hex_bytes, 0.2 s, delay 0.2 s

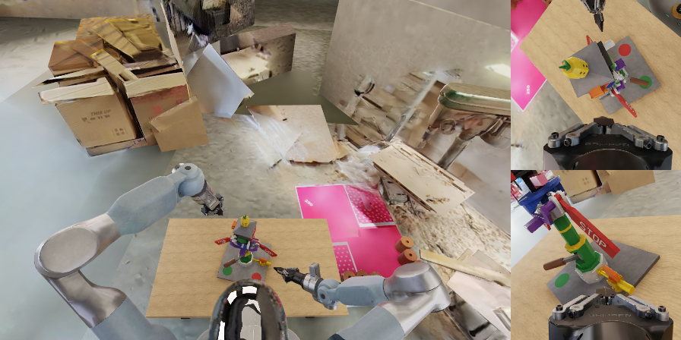R 121 1208 475, -67 53 51, 74 42 53, 0. L -117 894 571, 26 95 18, -68 32 -66, 0. Camera 1676, 2 74 68, 100 -2 0

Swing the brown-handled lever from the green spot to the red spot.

80E7FD7E27F67FF809FFF7E189488A861811843FFF
